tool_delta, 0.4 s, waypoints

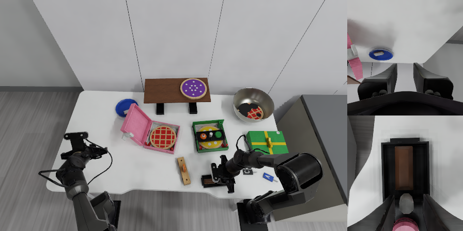R 211 950 271, -31 95 -2, -8 0 100, 30. L -341 773 347, -14 74 66, -99 -5 -16, 25. Camera 982, 0 84 55, 100 0 0

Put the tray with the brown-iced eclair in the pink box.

R506500488502500499470 L500501500500500499501
